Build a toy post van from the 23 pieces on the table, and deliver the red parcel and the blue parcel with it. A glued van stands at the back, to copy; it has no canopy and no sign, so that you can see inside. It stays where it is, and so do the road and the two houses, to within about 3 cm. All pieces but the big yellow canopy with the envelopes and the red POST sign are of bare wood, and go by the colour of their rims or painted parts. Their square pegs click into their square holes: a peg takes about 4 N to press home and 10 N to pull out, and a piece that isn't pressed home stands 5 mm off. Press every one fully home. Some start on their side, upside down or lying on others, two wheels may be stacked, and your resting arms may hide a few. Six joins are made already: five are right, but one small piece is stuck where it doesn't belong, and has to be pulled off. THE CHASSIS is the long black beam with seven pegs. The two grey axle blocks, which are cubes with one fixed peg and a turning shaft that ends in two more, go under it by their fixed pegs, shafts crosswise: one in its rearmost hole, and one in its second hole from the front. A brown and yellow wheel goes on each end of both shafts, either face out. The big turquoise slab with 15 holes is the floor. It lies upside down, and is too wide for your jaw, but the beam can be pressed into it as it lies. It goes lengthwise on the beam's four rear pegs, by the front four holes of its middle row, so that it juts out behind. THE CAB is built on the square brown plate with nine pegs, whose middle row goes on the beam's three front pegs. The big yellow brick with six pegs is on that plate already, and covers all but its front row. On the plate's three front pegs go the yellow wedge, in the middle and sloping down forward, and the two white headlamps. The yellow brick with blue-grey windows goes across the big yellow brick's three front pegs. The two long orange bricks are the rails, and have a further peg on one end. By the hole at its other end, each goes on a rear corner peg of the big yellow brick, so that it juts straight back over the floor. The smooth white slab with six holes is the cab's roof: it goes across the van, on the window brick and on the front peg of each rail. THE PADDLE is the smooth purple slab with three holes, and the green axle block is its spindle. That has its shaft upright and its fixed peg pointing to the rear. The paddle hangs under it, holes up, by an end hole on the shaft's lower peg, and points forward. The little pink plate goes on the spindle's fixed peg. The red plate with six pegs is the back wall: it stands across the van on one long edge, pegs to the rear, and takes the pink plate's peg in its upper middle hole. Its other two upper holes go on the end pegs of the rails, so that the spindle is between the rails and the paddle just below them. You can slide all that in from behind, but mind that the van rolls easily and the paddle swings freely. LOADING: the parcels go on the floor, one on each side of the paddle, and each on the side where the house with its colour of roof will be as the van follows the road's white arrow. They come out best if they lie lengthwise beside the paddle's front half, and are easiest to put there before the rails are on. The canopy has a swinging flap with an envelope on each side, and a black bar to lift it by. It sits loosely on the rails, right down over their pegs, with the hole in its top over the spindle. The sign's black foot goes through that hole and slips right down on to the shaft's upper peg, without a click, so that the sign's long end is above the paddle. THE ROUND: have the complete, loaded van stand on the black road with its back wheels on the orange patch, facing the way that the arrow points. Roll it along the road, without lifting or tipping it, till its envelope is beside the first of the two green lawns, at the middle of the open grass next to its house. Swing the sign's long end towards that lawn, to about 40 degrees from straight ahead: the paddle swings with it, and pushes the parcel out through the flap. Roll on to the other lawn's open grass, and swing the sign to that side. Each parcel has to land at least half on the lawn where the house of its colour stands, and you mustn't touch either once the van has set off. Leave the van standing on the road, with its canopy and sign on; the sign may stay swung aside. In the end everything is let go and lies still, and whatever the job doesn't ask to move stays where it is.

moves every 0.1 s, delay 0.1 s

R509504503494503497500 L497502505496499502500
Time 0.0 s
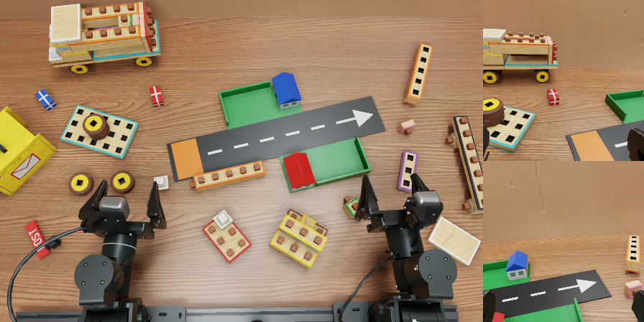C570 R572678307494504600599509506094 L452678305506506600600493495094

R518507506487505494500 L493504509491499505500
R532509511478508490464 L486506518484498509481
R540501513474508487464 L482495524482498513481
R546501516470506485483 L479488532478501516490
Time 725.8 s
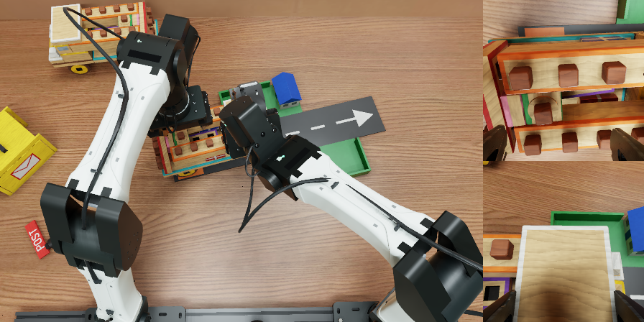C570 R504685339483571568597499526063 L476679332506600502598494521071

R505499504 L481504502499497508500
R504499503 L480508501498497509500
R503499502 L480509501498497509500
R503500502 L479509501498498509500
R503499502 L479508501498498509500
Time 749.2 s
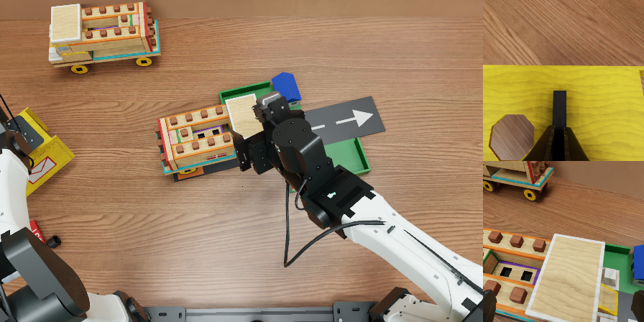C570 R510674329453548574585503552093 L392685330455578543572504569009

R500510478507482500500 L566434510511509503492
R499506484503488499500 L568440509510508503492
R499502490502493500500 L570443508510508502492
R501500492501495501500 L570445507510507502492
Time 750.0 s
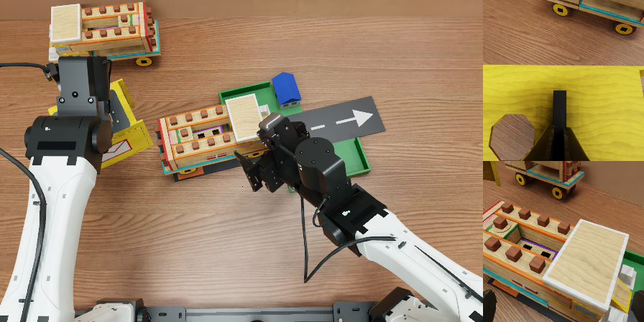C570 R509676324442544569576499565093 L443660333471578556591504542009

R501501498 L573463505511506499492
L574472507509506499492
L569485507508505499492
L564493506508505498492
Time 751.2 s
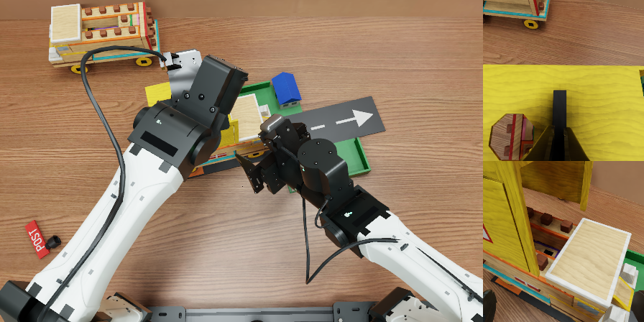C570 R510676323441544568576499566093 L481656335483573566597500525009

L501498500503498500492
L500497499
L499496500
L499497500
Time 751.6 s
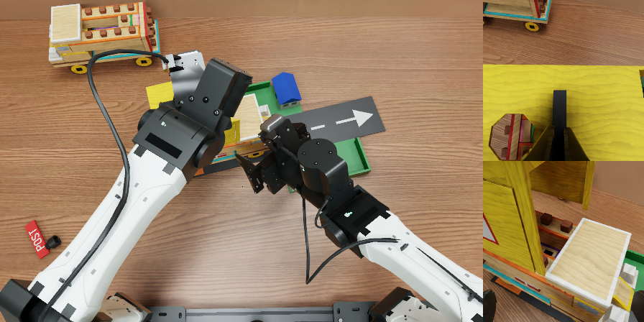C570 R510676323441544568576499566093 L481656335482572567596500526009

L500497499
L500497499
L500497499
L499500501
L499503503501502500492
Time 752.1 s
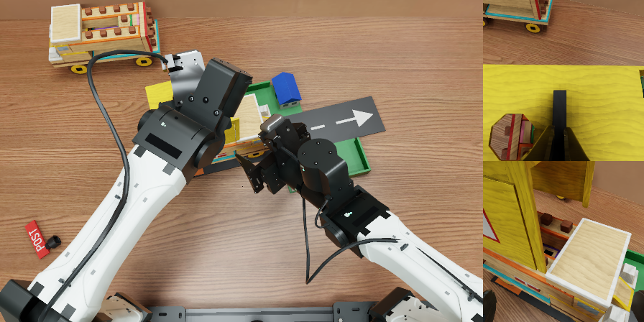C570 R510676323441544568576499566093 L481656335482571568596500527009

L498506504
L497506502
L498504501498502502492
L498501501
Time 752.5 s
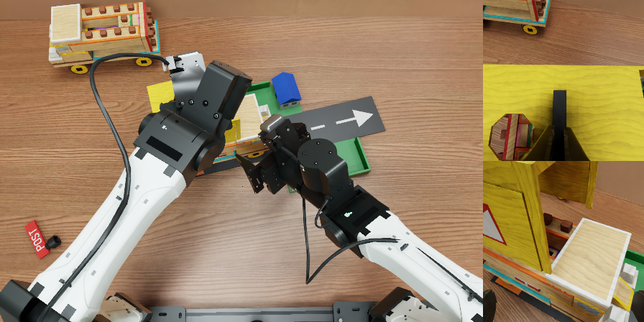C570 R510676323441544568576499566093 L482657335482570569597499526009

hold
hold
hold
hold
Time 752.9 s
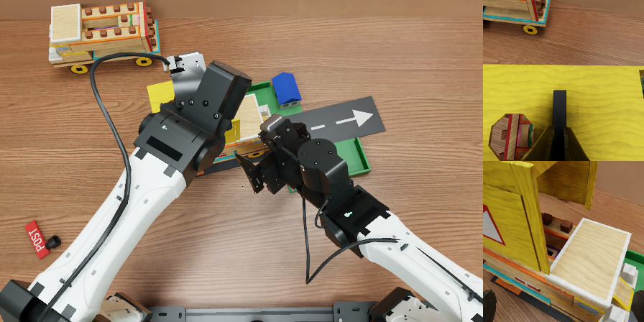C570 R510676323441544568576499566093 L481657336482570569597500525009

hold
hold
hold
hold
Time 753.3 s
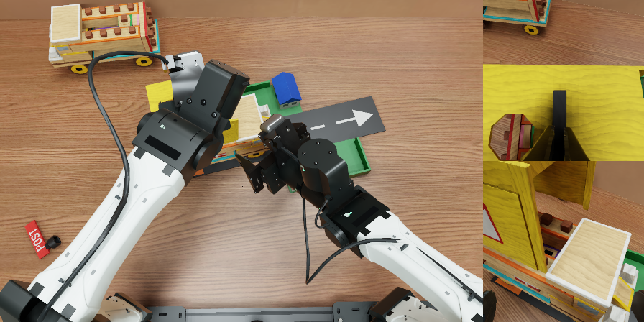C570 R510676323441544568576499566093 L481657336482571568597501524009

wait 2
L501499501
L504499501501500499492
L507498500502501499492
L508499500
L507499500
L506499501
L506499501
L506499501
L506499501
L506499501
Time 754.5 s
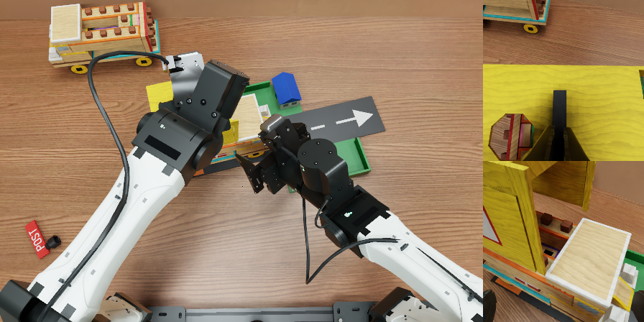C570 R510676323441544568576499566093 L481657335483571568597500524009

L504499501
L502500500
hold
hold
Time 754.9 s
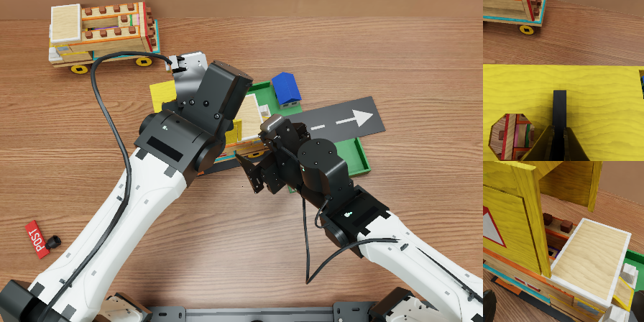C570 R510676323441544568576499566093 L483657336484570569597499523009

hold
hold
hold
hold
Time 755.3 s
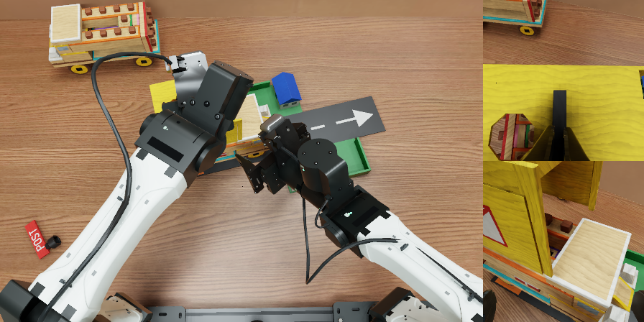C570 R510676323441544568576499566093 L483657336483570569597499524009

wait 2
L498506501
L496510502
L496515500
L495519497
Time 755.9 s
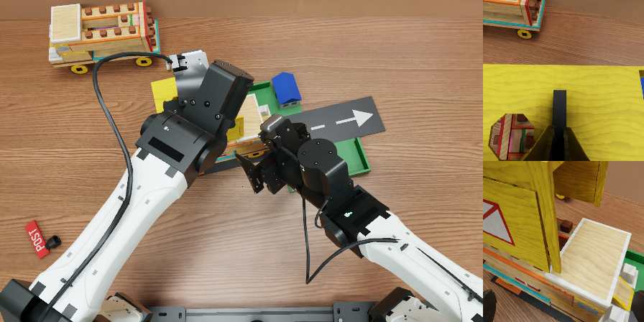C570 R510676323441544568576499566093 L483658337484569571597498524009

L496517497
L496517496
L495520496497500502492
L495523496496500503492
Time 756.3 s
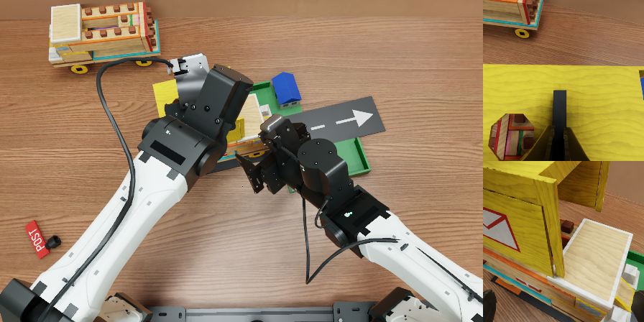C570 R510676323441544568576499566093 L484659337486568572597495524009

L494531495496500504492
L493538495495500505492
L492544495493500506492
L491547494491500508492
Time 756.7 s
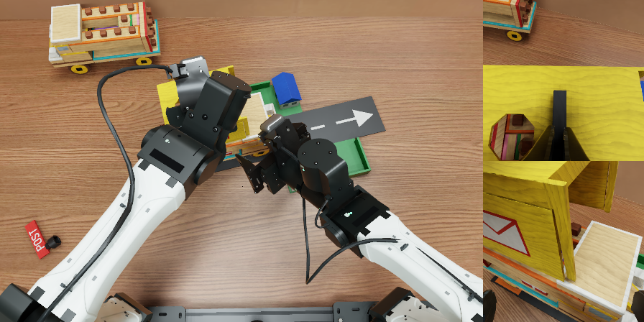C570 R510676323441544568576499566093 L485660338489564576597489523009

L489549493489500510491
L489549492488500510491
L489551491487500510491
L490554490486501510491
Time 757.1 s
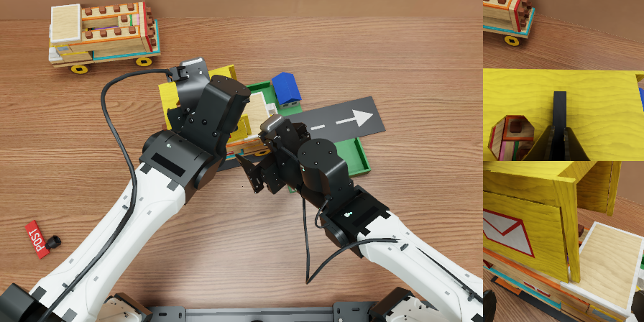C570 R510676323441544568576499566093 L485661339488561578596488524009

L491555489485501509491
L492557488484501508491
L492559487484501508492
L492559487484501508492
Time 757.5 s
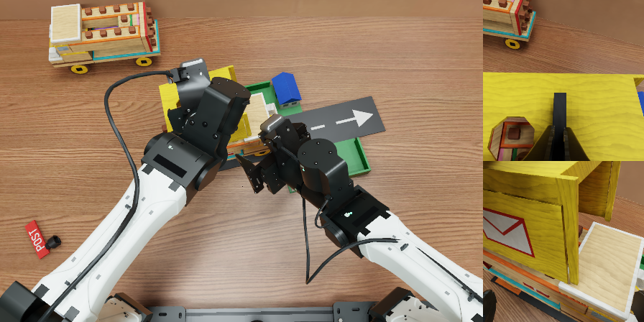C570 R510676323441544568576499566093 L485661340487559580596488524009

L492558486483502508492
L492558486482502508492
L492557485482502508492
L492556486482502508492
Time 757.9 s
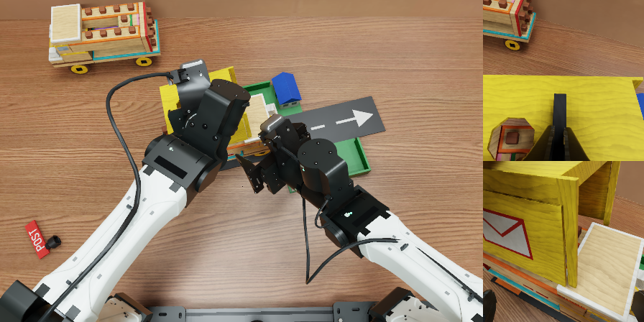C570 R510676323441544568576499566093 L485662340487559580596488524009

L492556486482502508492
L492555486483502508492
L492556486482502508492
L492556486482502508492
L492555486482502508492
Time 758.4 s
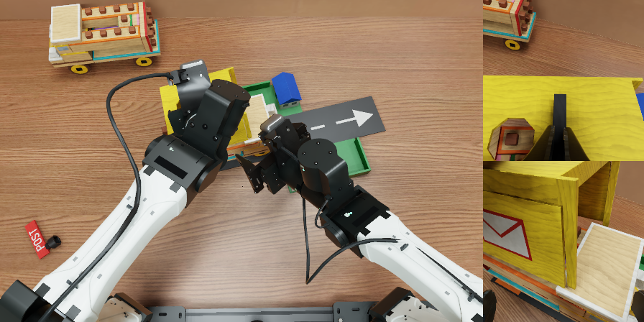C570 R510676323441544568576499566093 L485662340487559580596488524009

L492555486482502508492
L492555486482502508492
L492555486482502508492
L492555486482502508492
L492555486482502508492
L500500500500500500492
hold
L499503499
L499505498
L500504499
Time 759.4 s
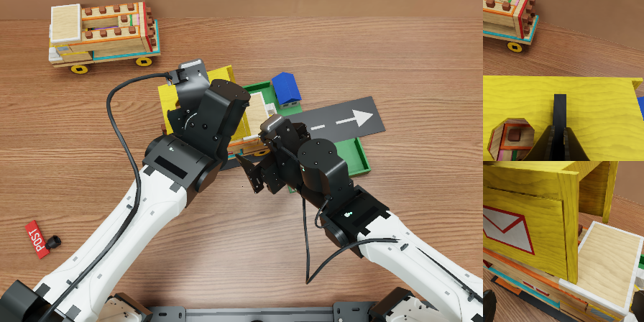C570 R510676323441544568576499566093 L484662340486558580596488525009

L500502500499500500491
L500500500500500500491
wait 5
L503497510490502505491
L507493520479503509491
L502492502484504506492
L493492478495503499491
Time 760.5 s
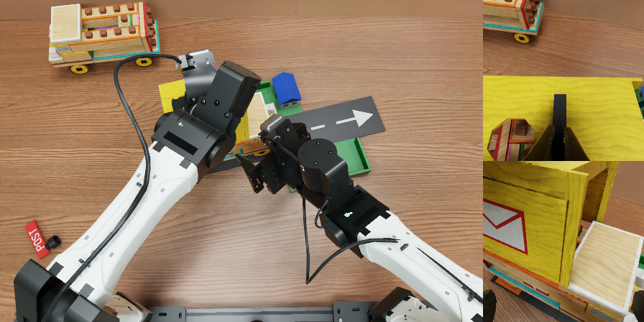C570 R510676323441544568576499566093 L486662343481569570597501525009

L489495471499502498491
L490497479
L496506489
L498514492497502500491
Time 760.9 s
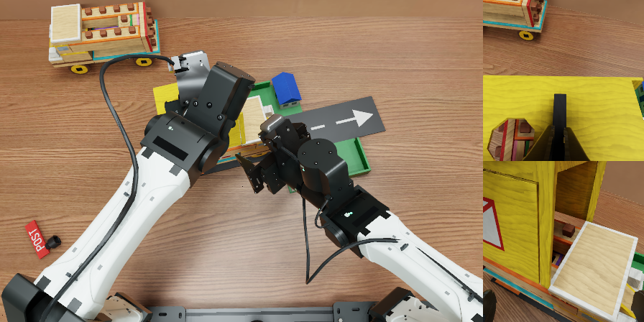C570 R510676323441544568576499566093 L483659338482567572597498526009

L499518492497502500491
L499521491496503500491
L500519490495503500491
L501517489494503499491
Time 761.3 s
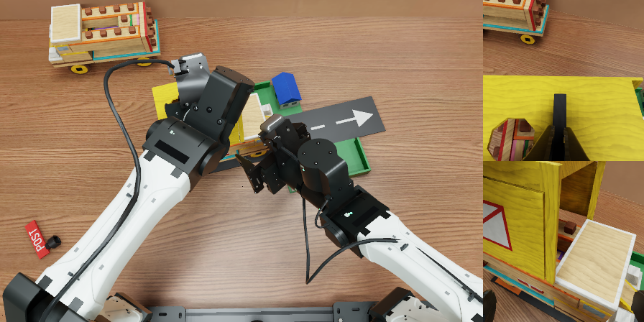C570 R510676323441544568576499566093 L482660339480565573596499526009

L502516490493503498491
L502516490493503498491
L503516490493503498491
L502516490494503498491
L503515491494503498491
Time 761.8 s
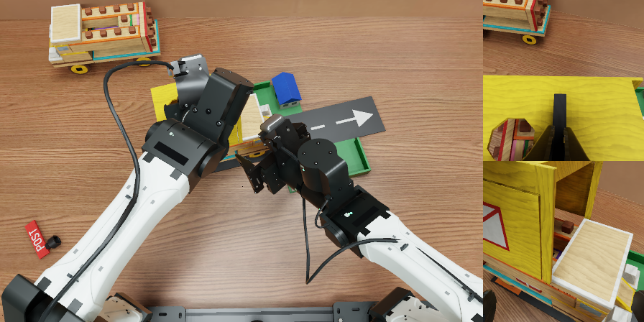C570 R510676323441544568576499566093 L482660338480565574596499526009

L503515493494503498491
L505513495494503498491
L505512496495503498491
L505511497495502498491
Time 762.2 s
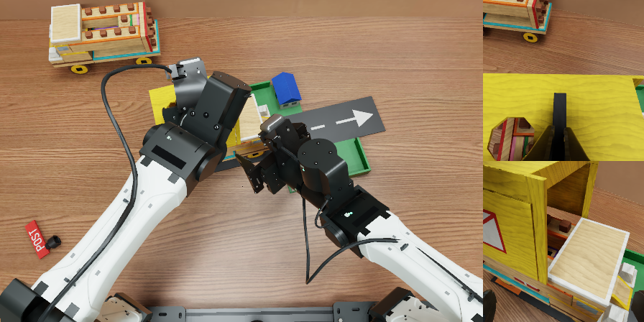C570 R510676323441544568576499566093 L481661337481566573597500526009

L505510498496502498491
L504504500
L501495504
L499495504502501503492
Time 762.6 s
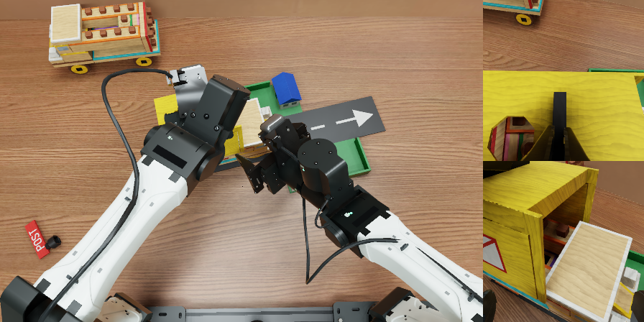C570 R510676323441544568576499566093 L482665335484571569597497525009

L499495504502500503492
L499495504502500503492
L499495503502500503492
L499495503502500503492
L499495503502500503492
L499495503502500503492
L499496502
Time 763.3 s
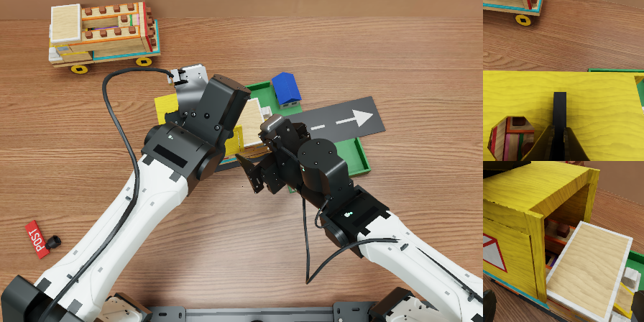C570 R510676323441544568576499566093 L483666336484570569597499524009

L499495501
L499494499
L500494499
L500494499
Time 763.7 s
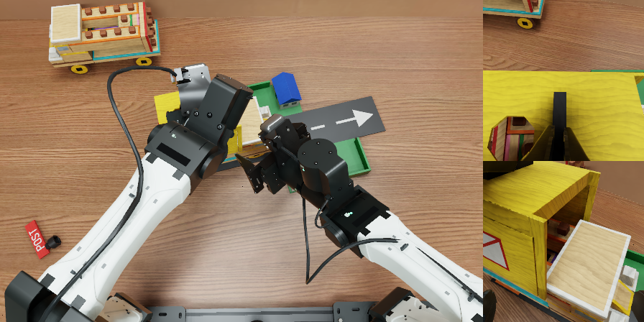C570 R510676323441544568576499566093 L483666336483570569597501523009

L500494500
L500495497
L500496495
L500504495
L500512496
L499519496
L499522496
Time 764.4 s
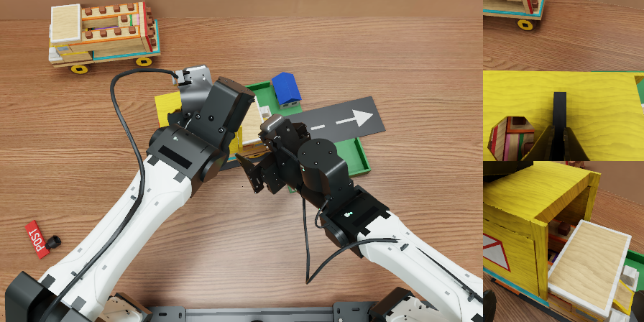C570 R510676323441544568576499566093 L483667337482568571597501524009

L499523494
L499518493497501498492
L499517493497501499492
L500517494
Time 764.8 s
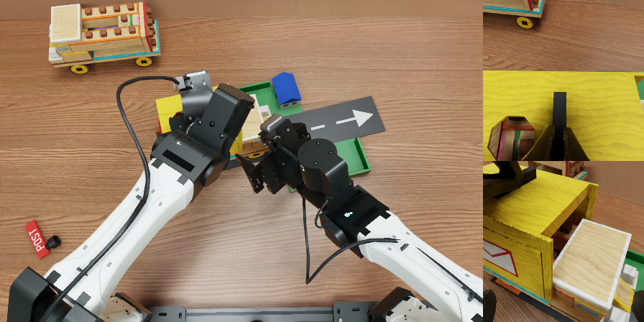C570 R510676323441544568576499566093 L483670337482568571597500525009

L500520494497501499492
L499521494497501499492
L499521494497501499492
L499519494497501499492
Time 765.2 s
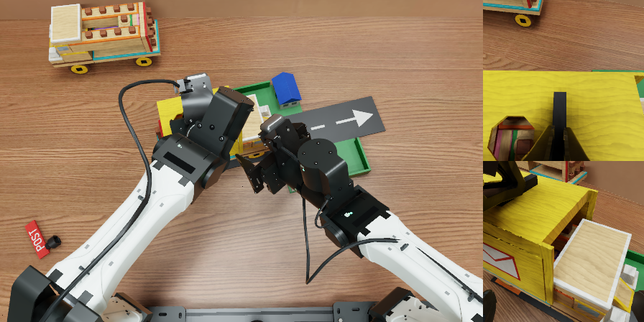C570 R510676323441544568576499566093 L483673337482567572597500525009

L499516494497500499492
L499515494497500499492
L499515494497500499492
L499514494497500500492
L499514494497501500492
L499514494497500499492
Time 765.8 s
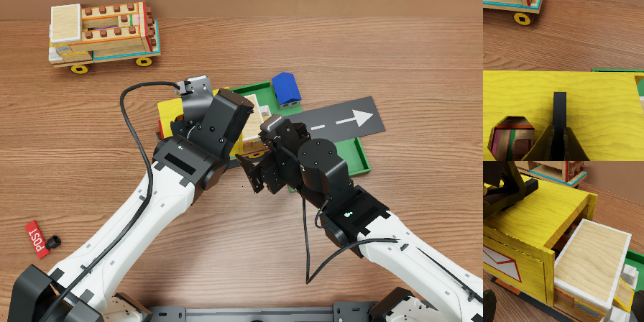C570 R510676323441544568576499566093 L483674337482567572597499525009

L499513494497501500492
L499511495496501500492
L500509496497501500492
L500505497
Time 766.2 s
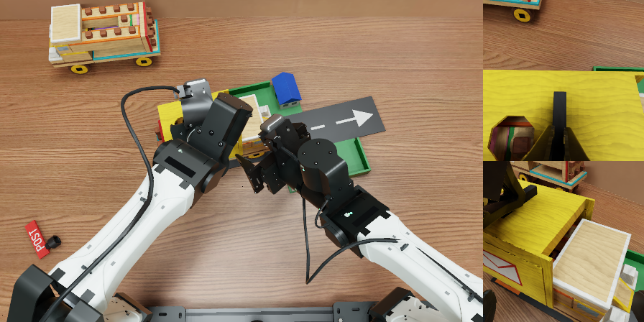C570 R510676323441544568576499566093 L482675336482567572597499525009

L500505497
L501502499
hold
hold
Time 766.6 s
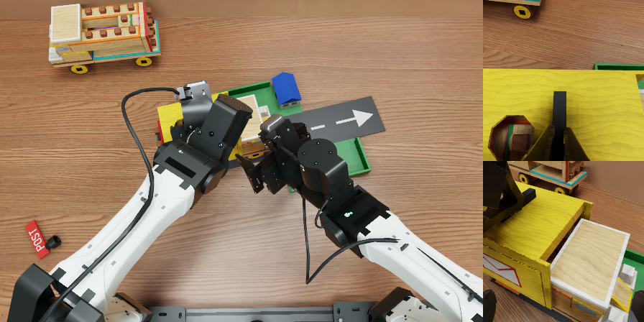C570 R510676323441544568576499566093 L482676335482568571597499525009

hold
L499503501
L496506503499500500492
L496509503
L497510503
L497511503
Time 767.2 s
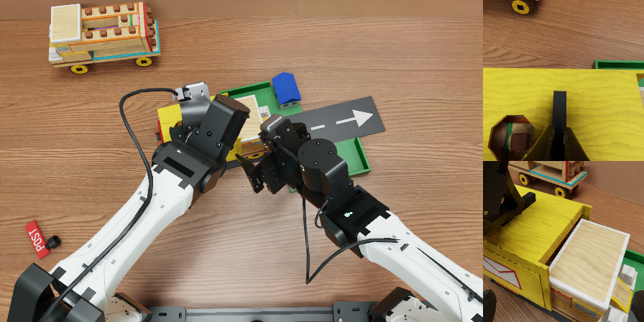C570 R510676323441544568576499566093 L482678335484570570597498524009

L497511503
L497509503
L497509503
L497510504
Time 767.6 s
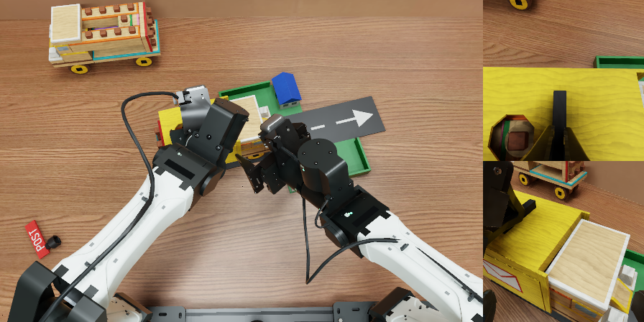C570 R510676323441544568576499566093 L482681335484570570597498524009

L497509504
L497508504
L497508504
L497508504
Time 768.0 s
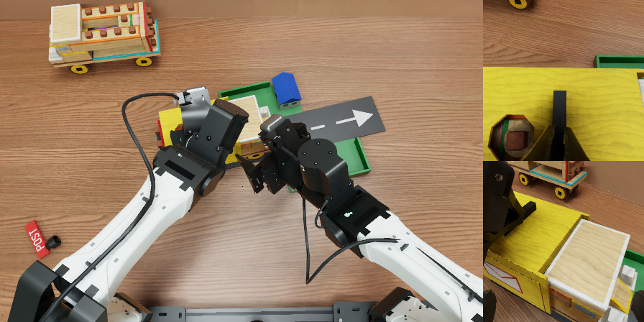C570 R510676323441544568576499566093 L482681335484570570597499523009

L497508504
L497508504
L497508504
L497508504
L497508504
L497508504
L497508504
L497507503
L497507503
L497507503
L500501501500499500492
L503494499501500500492
L500494500
L497492501
L497495501
L498499502
L497499501
L497502501
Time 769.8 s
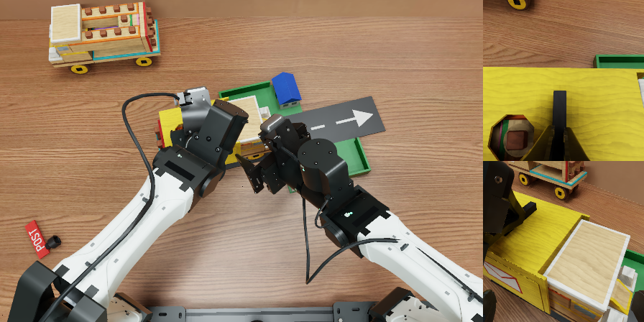C570 R510676323441544568576499566093 L482681335485570570598499522009

L497504501
L497507501
L497510502
L497510502
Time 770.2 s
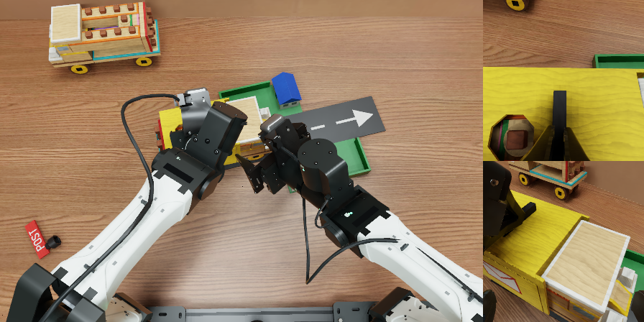C570 R510676323441544568576499566093 L482681335486569571598499521009

L497510502
L497509502499497500492
L497510502499497500492
L497509502499497500492
L497509502499497500492
L497509502499497500492
L497509502499497500492
L497509502499497500492
L497509502499497500492
L497509502499497500492
L497509502499497500492
L497509502499497500492
L497509502499497500492
L497507503499498500492
L496505503499499500492
L496508503
L498511503
L498511502
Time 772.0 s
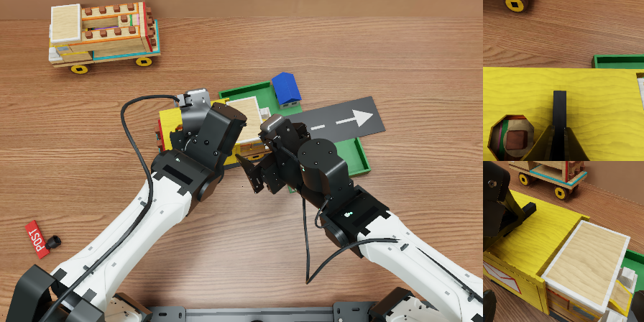C570 R510676323441544568576499566093 L482681335486568572598499520009

L498511502
L498510503
L498511503
L498511503
L498511503
L498511503
L498511503
L498510503
L498511503
L498511503
L498511503
L498510503
L499503502
L499496502
L499495503
